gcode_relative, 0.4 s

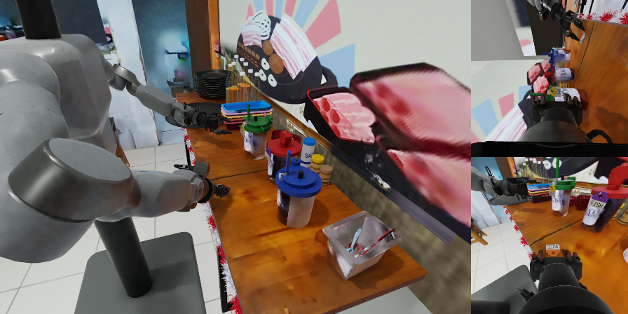R 412 -92 12, 45 63 -63, 82 -58 1, 62. L 528 174 139, 63 -77 1, 1 -1 -100, 58. Camera 266 -771 590, 25 81 -53, 96 -29 -1

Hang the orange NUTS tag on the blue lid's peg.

T1 G91 G1 X-0.6 Y0.3 Z-3.3 A0.0 B0.0 C0.0 S62.7
T2 G91 G1 X0.0 Y0.0 Z0.0 A0.0 B0.0 C0.0 S58.0
